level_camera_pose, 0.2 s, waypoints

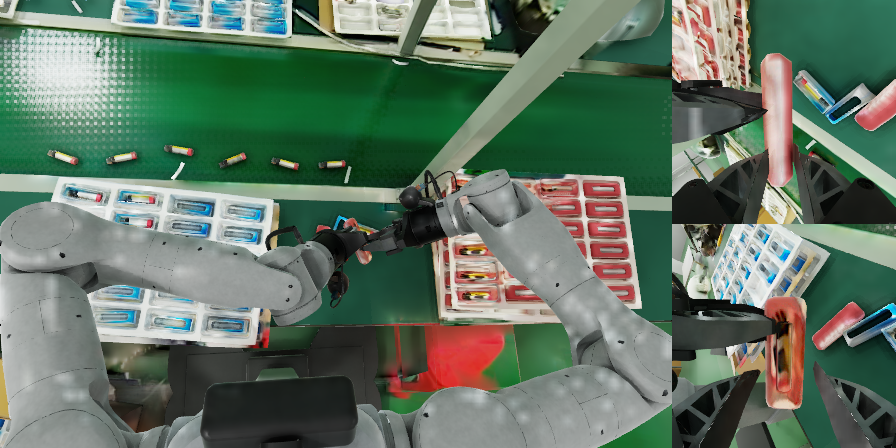R 176 807 188, -76 62 -18, 46 71 53, 52. L 144 801 210, 51 68 52, -73 66 -15, 20. Camera 971, 13 95 27, 99 -14 0
R544702297424562482546571553052 L536700302551568552427566485020

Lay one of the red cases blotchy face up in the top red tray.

R543703296424563482546571553022 L536700302551568552427566485010
